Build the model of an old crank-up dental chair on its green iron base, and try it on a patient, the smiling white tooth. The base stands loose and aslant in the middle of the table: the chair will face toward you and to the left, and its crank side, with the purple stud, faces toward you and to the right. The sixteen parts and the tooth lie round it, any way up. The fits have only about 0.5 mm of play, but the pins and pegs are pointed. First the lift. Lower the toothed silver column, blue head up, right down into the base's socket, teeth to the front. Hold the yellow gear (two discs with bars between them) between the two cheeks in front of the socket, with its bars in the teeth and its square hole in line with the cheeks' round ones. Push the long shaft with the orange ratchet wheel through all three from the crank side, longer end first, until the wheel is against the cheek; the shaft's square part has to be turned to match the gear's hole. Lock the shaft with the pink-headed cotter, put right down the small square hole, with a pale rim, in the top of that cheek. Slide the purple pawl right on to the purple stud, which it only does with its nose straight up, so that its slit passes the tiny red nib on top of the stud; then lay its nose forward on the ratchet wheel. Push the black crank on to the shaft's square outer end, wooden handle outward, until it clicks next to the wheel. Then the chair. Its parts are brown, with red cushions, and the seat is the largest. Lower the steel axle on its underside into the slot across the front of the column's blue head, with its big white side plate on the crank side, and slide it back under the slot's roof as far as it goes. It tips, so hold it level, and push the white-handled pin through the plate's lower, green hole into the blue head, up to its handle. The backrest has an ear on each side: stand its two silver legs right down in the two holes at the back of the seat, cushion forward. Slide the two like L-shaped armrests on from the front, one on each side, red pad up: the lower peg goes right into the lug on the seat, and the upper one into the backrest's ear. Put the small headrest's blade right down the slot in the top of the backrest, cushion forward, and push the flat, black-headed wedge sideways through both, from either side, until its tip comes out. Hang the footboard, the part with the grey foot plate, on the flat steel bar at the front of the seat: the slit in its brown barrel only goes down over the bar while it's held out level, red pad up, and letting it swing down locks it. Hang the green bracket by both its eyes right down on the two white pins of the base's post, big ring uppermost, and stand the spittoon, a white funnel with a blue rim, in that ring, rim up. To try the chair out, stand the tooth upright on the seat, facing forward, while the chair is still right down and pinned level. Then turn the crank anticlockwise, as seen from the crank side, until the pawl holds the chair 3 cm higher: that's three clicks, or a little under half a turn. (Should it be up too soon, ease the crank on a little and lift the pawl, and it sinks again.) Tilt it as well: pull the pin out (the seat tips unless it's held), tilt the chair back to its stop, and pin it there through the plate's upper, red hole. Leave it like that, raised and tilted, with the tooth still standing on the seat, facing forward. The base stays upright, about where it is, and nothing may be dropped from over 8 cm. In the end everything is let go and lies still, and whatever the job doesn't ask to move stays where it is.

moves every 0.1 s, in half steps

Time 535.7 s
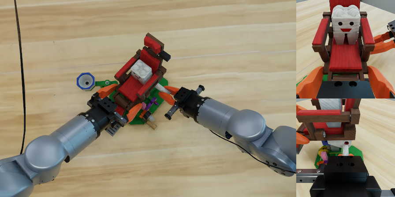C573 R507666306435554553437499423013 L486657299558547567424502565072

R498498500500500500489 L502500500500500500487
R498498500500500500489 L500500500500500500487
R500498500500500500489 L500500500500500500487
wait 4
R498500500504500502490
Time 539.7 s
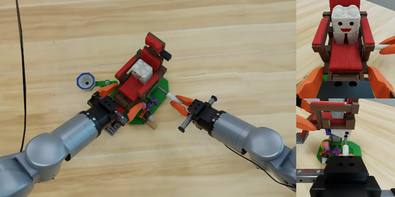C573 R515666300433549556436502423013 L486657299557550566424502565072

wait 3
L502498502496500503490
L502494502491500507490
L502492502487500508490
L504492502487500510490
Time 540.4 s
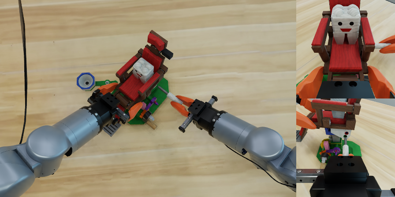C573 R515666300433549556436502423013 L487656299554558561424502565072

L503492504489500511490
L503492504489500511490
L503492504487500510490
L503492504487500508490
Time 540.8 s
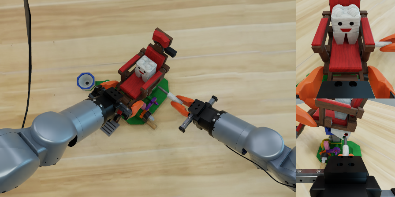C573 R515666300433549556436502423013 L487655300548568555424502564072

L503492504487500508490
L503492504487500510490
L503494504489500511490
L503494504489500509490
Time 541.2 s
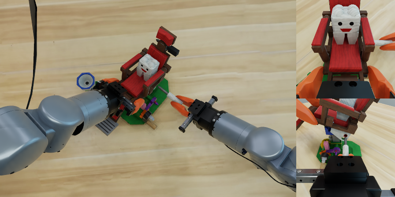C573 R515666300433549556436502423013 L487653300543577548424502564072

L503496504496500503490
L502498502
hold
hold
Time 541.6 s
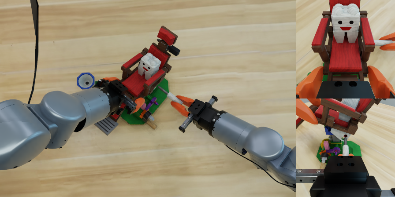C573 R515666300433549556436502423013 L488653300542578547424502564072

hold
R498500500
R496500499498502498490
R494500503
R487494506
R489498507
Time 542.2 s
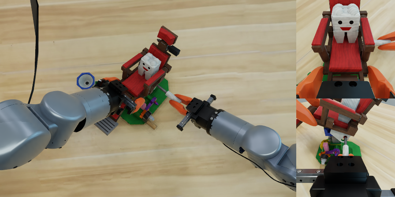C573 R514666301434550556436502423013 L488653300542578547424502564072

R489502507
R487502508
R487502508
R489500507
